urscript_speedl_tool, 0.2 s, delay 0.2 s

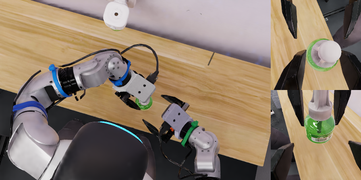R 54 966 120, -72 43 55, 61 1 79, 80. L 21 948 143, 50 76 -40, -60 -2 -80, 46. Camera 1091, 0 98 18, 100 0 0

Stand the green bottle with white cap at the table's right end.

speedl(in_tool([0.000, 0.000, 0.000, 0.00, 0.00, 0.00]), a=5) # right
rq_move(0) # right
speedl(in_tool([0.002, -0.002, 0.002, 0.00, 0.00, 0.00]), a=5) # left
rq_move(253) # left
